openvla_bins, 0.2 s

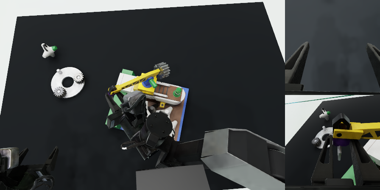R -85 -2 494, -57 -73 38, 79 -37 48, 22. L -293 162 496, -3 -51 86, 100 -6 -1, 81. Camera 677, 0 -30 -95

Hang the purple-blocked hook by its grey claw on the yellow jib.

130 127 130 141 147 122 0 128 128 128 128 127 128 222
